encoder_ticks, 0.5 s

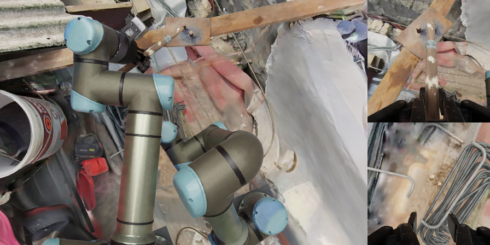R joints 102 -61 134 -170 -90 170, 413 14 18, 12 3 -99, 37 -93 2, 49. L joints 63 -82 73 -96 -106 -137, 571 -11 539, 10 -36 -93, -95 -31 2, 22. Camera 172 21 1499, 18 -7 -98, -37 -93 0
3207,1356,3570,112,1027,3987,49,2765,1112,2873,952,842,494,22

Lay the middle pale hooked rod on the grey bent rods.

3284,1385,3500,142,1004,3590,50,2765,1112,2873,952,842,494,0
